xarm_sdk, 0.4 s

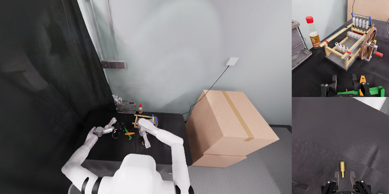R 407 2 67, -17 -5 -98, -43 90 3, 25. L 537 216 130, 54 -75 -38, -81 -59 0, 35. Camera -54 -29 1213, 69 3 -73, 7 -100 3
right.set_servo_cartesian([407.1, 1.8, 66.9, 178.4, -10.1, -154.3])
right.set_gripper_position(306)
left.set_servo_cartesian([537.4, 216.0, 129.9, -179.3, -67.8, -54.8])
left.set_gripper_position(420)

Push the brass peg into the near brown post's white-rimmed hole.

right.set_servo_cartesian([407.6, 1.1, 67.4, 179.5, -10.1, -153.0])
right.set_gripper_position(319)
left.set_servo_cartesian([537.4, 216.1, 129.7, -179.5, -67.9, -54.6])
left.set_gripper_position(437)
